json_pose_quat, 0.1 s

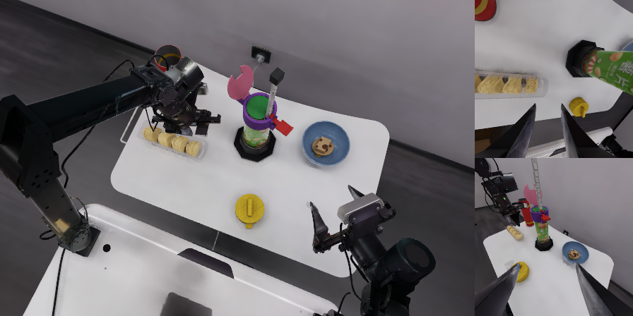R 257 -211 242, 69 64 -34, 68 -73 0, 87. L 336 133 130, 5 -28 -96, 19 -94 28, 38. Camera 75 -68 912, 28 10 -95, 34 -94 0
{"right": {"position": [0.257, -0.211, 0.242], "rotation": [0.210, -0.762, -0.301, -0.533], "gripper": 0.087}, "left": {"position": [0.336, 0.133, 0.130], "rotation": [0.143, 0.985, 0.099, 0.009], "gripper": 0.038}}

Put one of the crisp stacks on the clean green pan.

{"right": {"rotation": [0.209, -0.763, -0.301, -0.533], "gripper": 0.088}, "left": {"position": [0.331, 0.142, 0.115], "rotation": [0.074, 0.995, 0.050, -0.042]}}
